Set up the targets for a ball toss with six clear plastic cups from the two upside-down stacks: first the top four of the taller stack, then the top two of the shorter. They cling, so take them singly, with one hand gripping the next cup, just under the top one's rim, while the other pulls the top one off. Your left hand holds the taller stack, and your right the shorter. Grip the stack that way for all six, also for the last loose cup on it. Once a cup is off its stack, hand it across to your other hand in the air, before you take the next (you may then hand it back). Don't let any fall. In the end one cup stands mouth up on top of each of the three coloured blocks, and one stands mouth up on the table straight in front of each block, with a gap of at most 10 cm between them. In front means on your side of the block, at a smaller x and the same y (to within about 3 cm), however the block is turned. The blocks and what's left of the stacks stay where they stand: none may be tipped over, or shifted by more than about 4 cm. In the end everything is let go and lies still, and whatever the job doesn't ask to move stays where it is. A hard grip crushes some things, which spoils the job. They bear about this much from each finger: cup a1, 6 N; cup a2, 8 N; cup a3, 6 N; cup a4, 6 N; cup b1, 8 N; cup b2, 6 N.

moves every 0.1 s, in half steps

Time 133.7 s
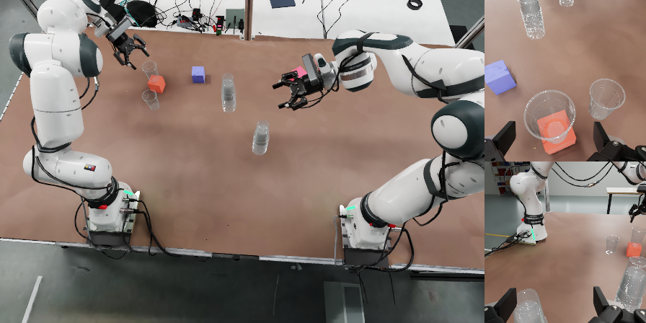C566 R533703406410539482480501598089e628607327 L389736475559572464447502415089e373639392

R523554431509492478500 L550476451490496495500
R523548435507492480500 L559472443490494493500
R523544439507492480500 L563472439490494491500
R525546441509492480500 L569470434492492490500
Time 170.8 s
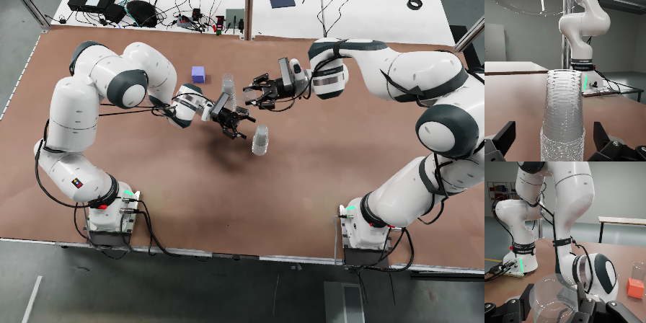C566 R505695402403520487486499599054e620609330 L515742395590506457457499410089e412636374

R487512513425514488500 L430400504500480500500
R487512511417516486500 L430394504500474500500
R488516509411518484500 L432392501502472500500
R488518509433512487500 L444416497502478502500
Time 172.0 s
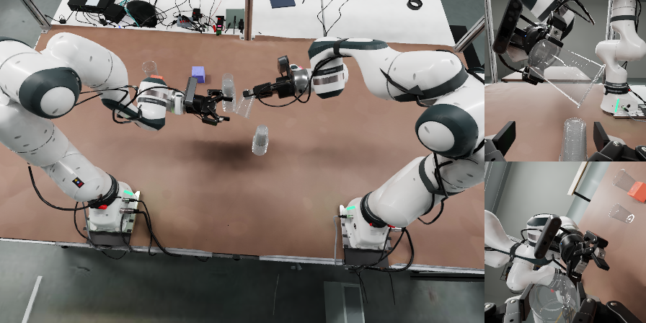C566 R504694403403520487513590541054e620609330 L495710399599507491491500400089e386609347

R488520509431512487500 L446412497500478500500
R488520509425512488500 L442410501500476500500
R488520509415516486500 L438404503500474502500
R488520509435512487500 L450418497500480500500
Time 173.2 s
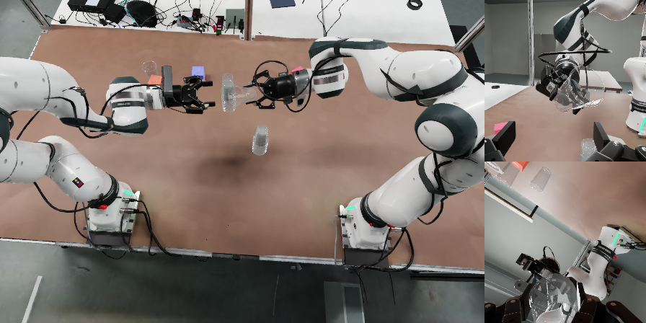C566 R505694403403519486521545413054e620609331 L481690402599507515515499401089e363605320

R486522509377524480500 L500484494
R486522509415516486500 L520486499
R486522509451510490500 L538492506
R486522509478504495500 L563500511
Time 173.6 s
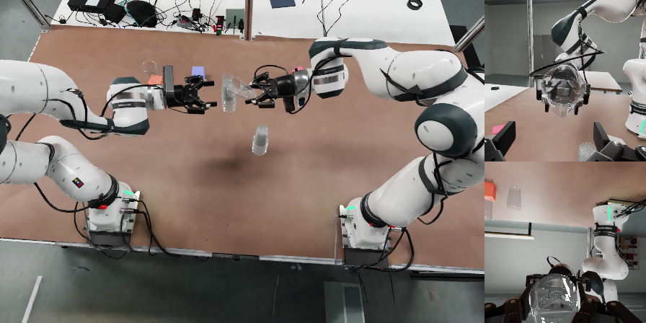C566 R505694403403519486515505401054e619609331 L483687400599507515516499401089e363605318

R488522507488502495500 L575506518
R488522507492500496500 L579516522
R488522507494500496500 L575526526
R488520507 L559532527
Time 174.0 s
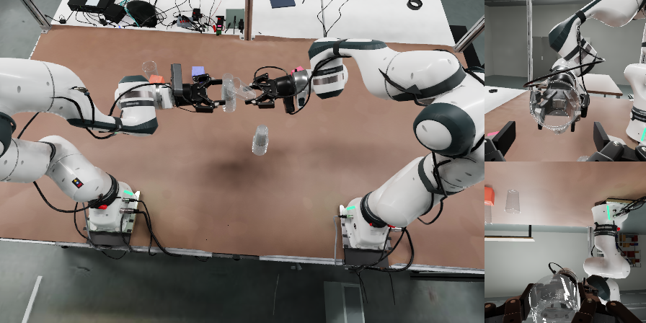C566 R504695403403520486514501401054e619609331 L491684400599506515516498401089e366605320

R488514507 L553534527
R490506504 L547534528
R494500502 L547530526504502504500
R498496500 L545530524506502504500
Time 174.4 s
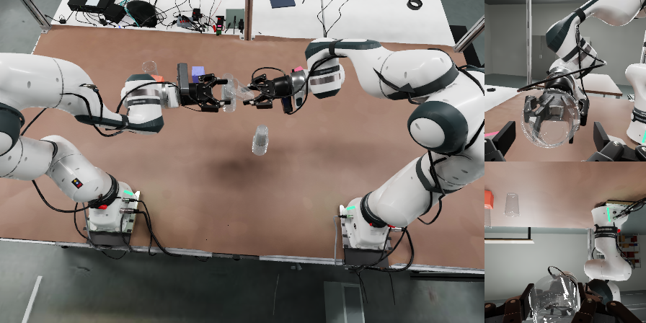C566 R503697404403520486515500401054e617610333 L495685401599506515515497401089e369605324

R502494498 L543530524506500504500
R502496498 L541530522506500504500
R504496498 L541530522504500504500
R504496498 L537530520504500504500
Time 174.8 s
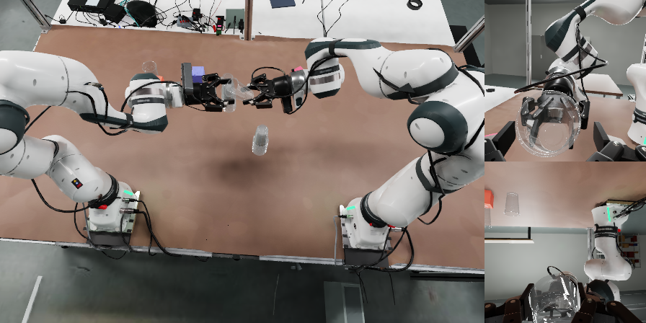C566 R503697404403520486515500401054e617610333 L499685401599506515515497401089e371605325

R504496498 L531530520504500504500
R504496498 L525530521506500504500
R502496496 L521528519506500504500
R502496496 L521528519506500504500
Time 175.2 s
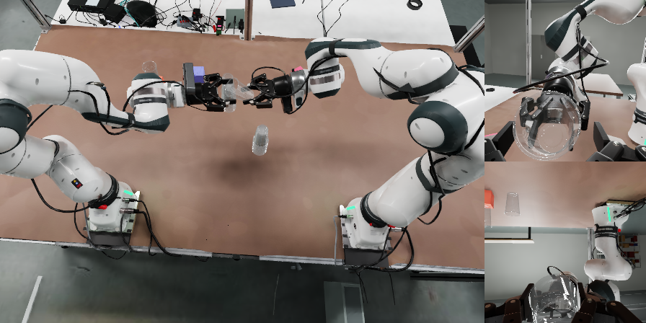C566 R503697404403520486515500401054e617610333 L500686402599506515515497401089e372605327

R502498496 L519528519506500504500
R504498498 L519528517
R504500498 L515528513
R504500498 L508522510
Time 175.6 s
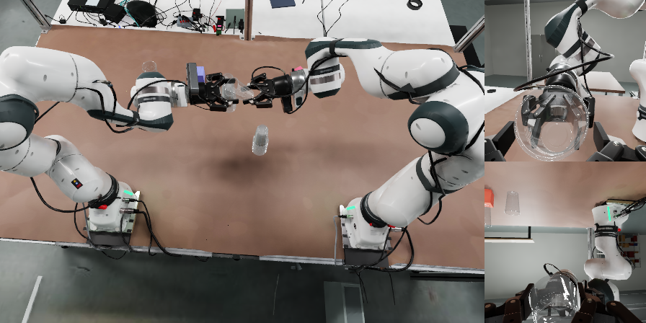C566 R503696404403520486515501401054e617610333 L502688404599507515515500401089e375605329

R504502498 L502514504
R504502496 L496502502
R502502498 L494494498
L492492498
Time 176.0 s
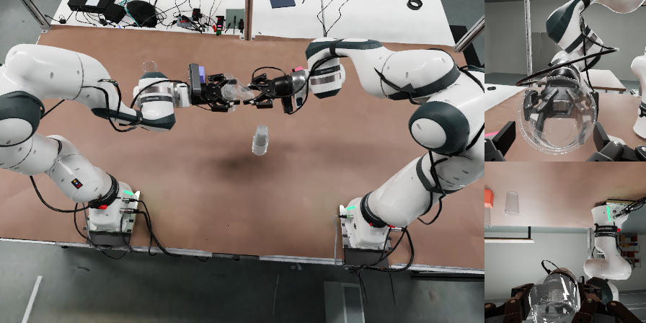C566 R503696404403520486515500401054e617610333 L503690405598508515515500401089e377605331

L494492496
L494492494
L494492494
L494492494
L494492494
L494492494
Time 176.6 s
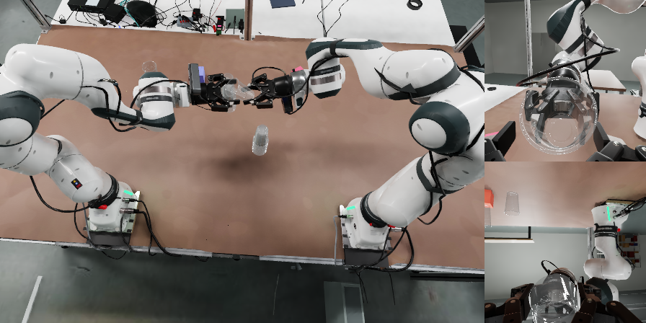C566 R503696404403520486515500401054e617610333 L503690405598508515515500401089e376605331

L494494494
L494496494
L494498494
L496500496
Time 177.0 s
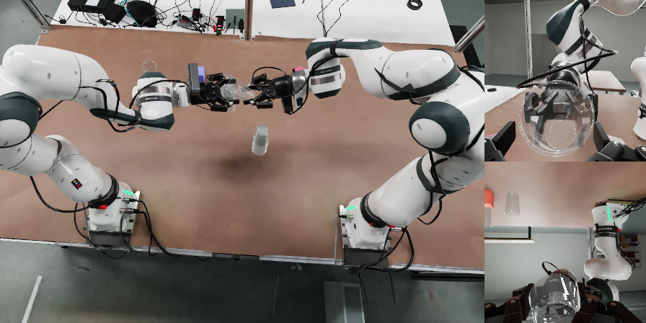C566 R503696404403520486515500401054e617610333 L502689404599507515515500401089e376605330

hold
hold
hold
hold
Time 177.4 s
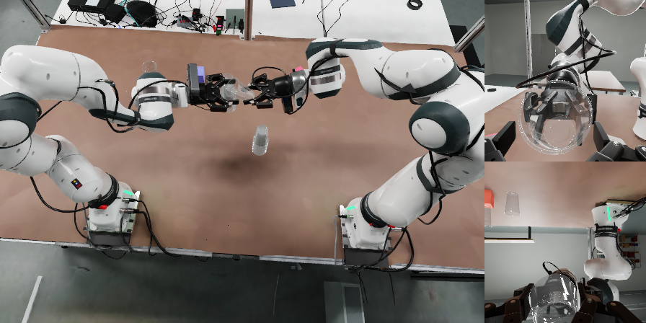C566 R503696404403520486515500401054e617610333 L502689404599507515515500401089e375605330

L502500500498502500473
L502500500498502500473
L502502500498500500473
L502502500498500500490
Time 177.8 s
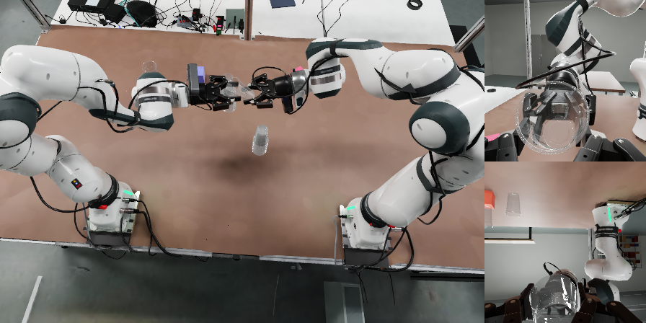C566 R503697404403521486514500401054e617610333 L502689404599507515515500401063e375605330

hold
hold
hold
hold
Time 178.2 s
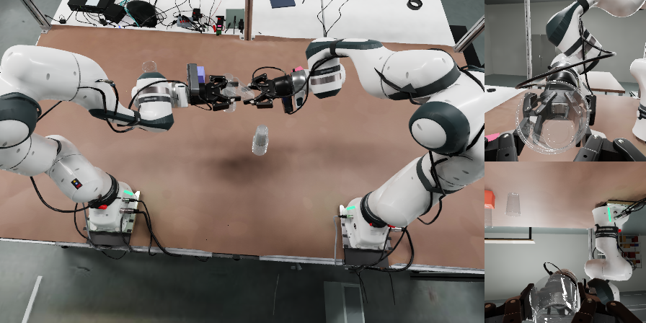C566 R503697404403521486514500401054e617610333 L502689404599507515515499401063e375605330

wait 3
L496498500
L490492501
L484488499
L480482499
R500500498500500500536 L460480496
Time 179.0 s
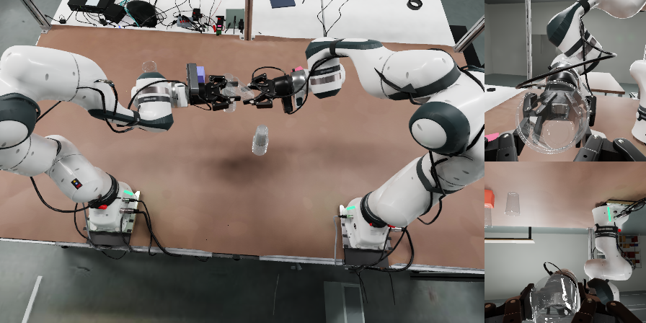C566 R503696404403520486514501401055e617610332 L501688404599507515515498401063e374605329

R500502498500500500536 L444480495
R520500503500500500534 L424494506500498508500
R538496506500500500522 L413510514499498512500
R559492509500500500510 L417530528497496516500
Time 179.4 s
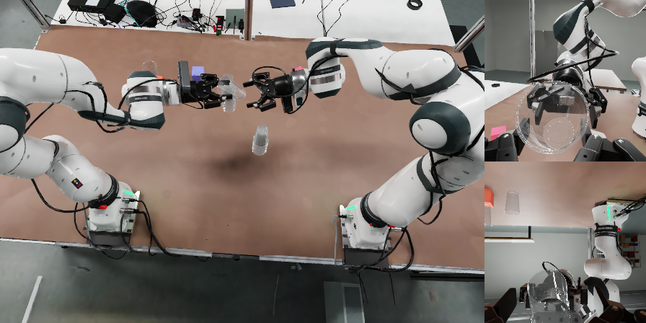C566 R504696404403520486514501401090e618610332 L493689406598510517517498402063e370605326

R573490510 L426546538497494518500
R582490508 L436556543497494520500
R570492504 L456546534497496518500
R562494501 L460552538497496518500
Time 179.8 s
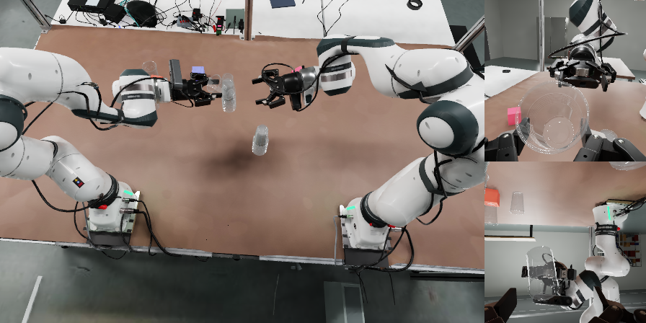C566 R512694406403519487514501401090e622609331 L483695412596519521522497402063e369605326

R556496497 L460560544495496520500
R556496497 L457572552493494522500
R548498500 L466564548495496518500
R538500498518494499500 L469568552495496518500
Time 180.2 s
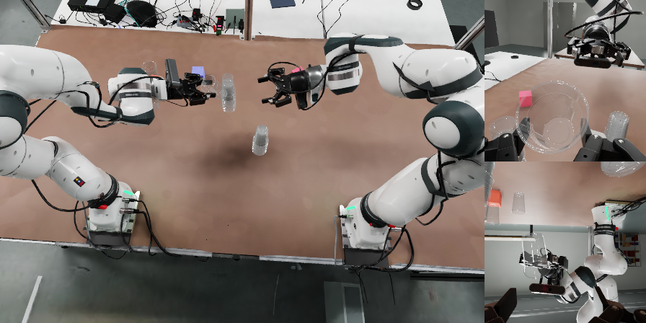C566 R517692406403519487514502401090e624608329 L476703417593527524526496404063e370605327

R528502497540490502500 L469570558493496520500
R522504495558486505500 L463578566493494524500
R520508497552488505500 L473564559495496520500
R520510497560486507500 L473566559495496520500
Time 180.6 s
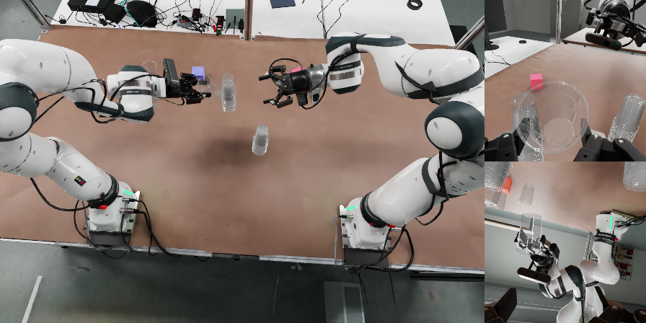C566 R518692406403520486518525405090e625608329 L470711424589536527531496405063e373605332

R520508497571484508500 L469572562493496522500
R520508499583482510500 L463578566493496524500
R520508499568484507500 L471566558493496520500
R520508499570484506500 L469568560493496520500
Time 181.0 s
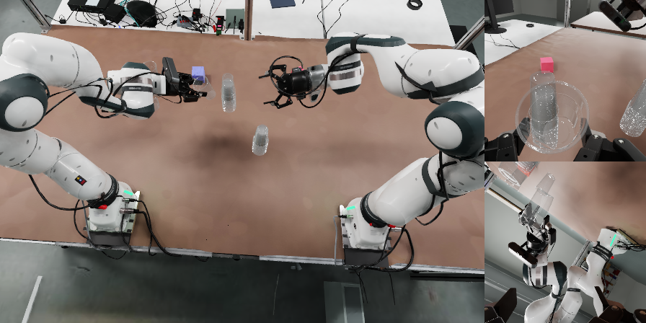C566 R518692406403519486523557421090e625608329 L464719430584545529535496406063e376606337

R520508499575482508500 L467572562493496520500
R520506501585482510500 L461578566493496522500
R520506501568484507500 L469568560495496518500
R520506501570484506500 L467572560493496520500
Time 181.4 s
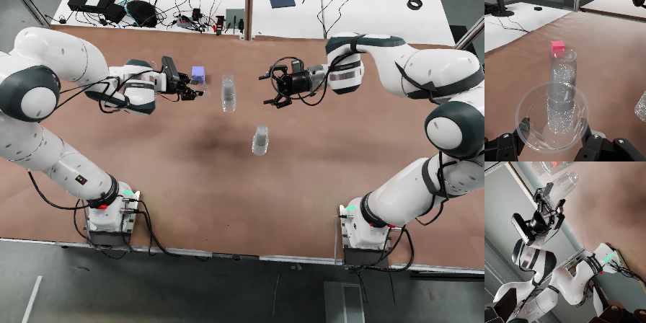C566 R518692406403520486524583449090e625608329 L458728437579553531539496408063e379607343

R520506501577482508500 L465576562493496522500
R518506501585482510500 L461580566493494524500
R518506501568484507500 L469570558495496520500
R518506501570484506500 L467572560493496520500
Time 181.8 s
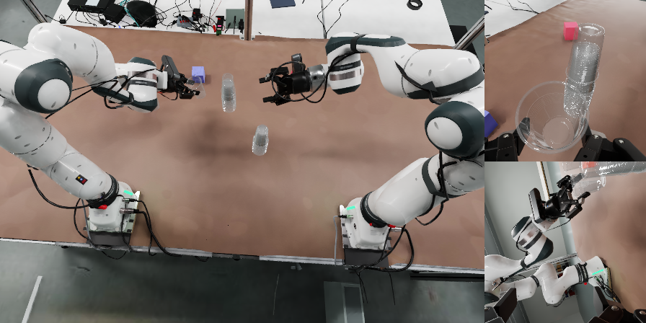C566 R518692406403520486522596484090e625608329 L453736444572561532543497410063e383609350

R518506501575484508500 L467574560493496520500
R518506503575484508500 L465572560493496520500
R518506503566486507500 L467568556495496518500
R518506503548490504500 L478556543495500514500
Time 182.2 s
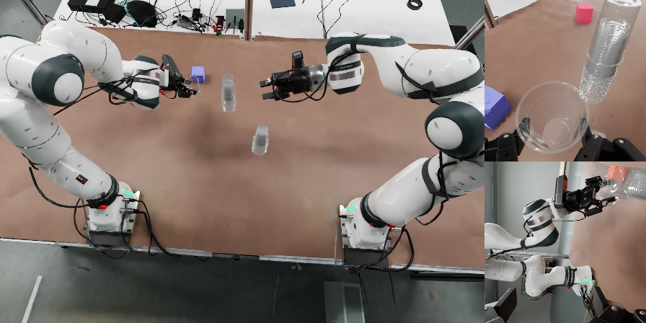C566 R518692406403519486517597518090e625608329 L447744450566568533546498411063e386612356

R518506503548490504500 L482550539497500512500
R518506503548490504500 L484542535497500512500
R518506503548490504500 L484540533497500512500e510522540
R518508503544490502500 L485536529497500510500e508520538
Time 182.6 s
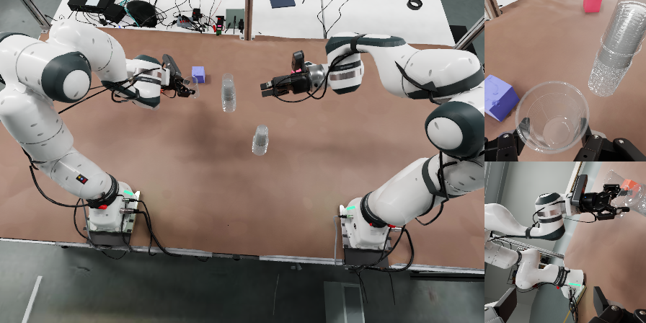C566 R518692406403519486513591539090e625608328 L444748454562571533548499412063e388614359

R518508503538492502500 L489534527496502508500
R518508503536492500500 L493534522496502508500
R518508503534492500500 L495534520496502508500
R518508503534492500500 L497534520498502508500
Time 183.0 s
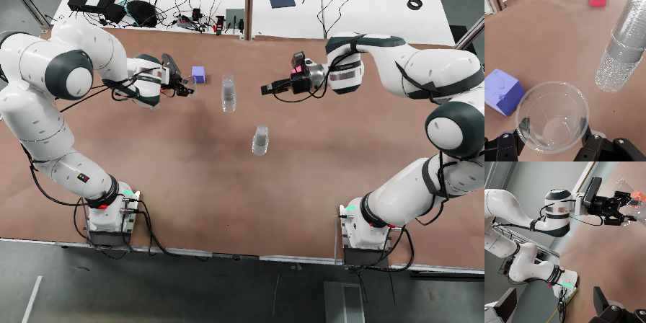C566 R518692406403519486509584553090e625608328 L442750456560573533549499413063e388615362

R518506503528494501500 L499530518498502508500
R518506503562488505500 L501526514498502506500
R518508503599480511500 L503522512498504506500
R518508503625474514500 L502520510
